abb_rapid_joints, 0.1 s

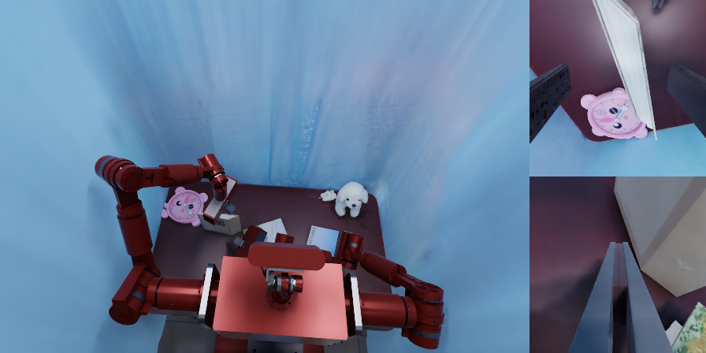R joints -54 110 12 -81 6 60 17, 296 200 53, 42 67 -62, 90 -38 21, 0. L joints -59 87 56 -107 39 -51 -123, 354 234 205, 15 12 -98, -92 37 -9, 73. Camera -140 38 1222, 55 3 -83, 7 -100 1
T_ROB_R: MoveAbsJ [-54.2,110.5,11.7,-80.5,6.4,60.1,17.2], vmax, fine, tool0;
T_ROB_R: g_MoveTo 0.0;
T_ROB_L: MoveAbsJ [-59.2,87.2,55.7,-107.0,39.0,-50.8,-122.9], vmax, fine, tool0;
T_ROB_L: g_MoveTo 72.9;

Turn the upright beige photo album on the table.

T_ROB_R: MoveAbsJ [-53.7,110.3,11.9,-82.3,6.8,61.9,17.3], vmax, fine, tool0;
T_ROB_L: MoveAbsJ [-58.2,86.3,55.5,-105.4,38.0,-52.5,-121.1], vmax, fine, tool0;
T_ROB_L: g_MoveTo 72.2;
